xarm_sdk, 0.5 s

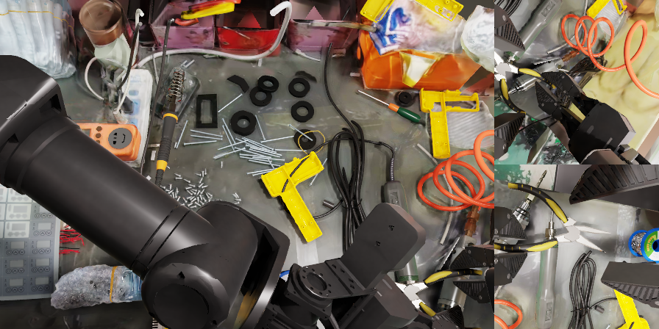R 240 -289 132, 7 20 -98, 98 16 10, 16. L 213 -205 196, 19 -71 -67, -77 -54 35, 77. Camera 161 22 749, 35 2 -94, 5 -100 0
right.set_servo_cartesian([239.7, -289.0, 132.0, 174.3, -10.9, 100.2])
right.set_gripper_position(129)
left.set_servo_cartesian([212.9, -204.8, 195.6, 152.4, -40.5, -36.1])
left.set_gripper_position(607)

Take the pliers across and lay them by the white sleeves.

right.set_gripper_position(0)
left.set_servo_cartesian([198.9, -196.4, 183.5, 180.3, -50.7, -86.9])
left.set_gripper_position(612)
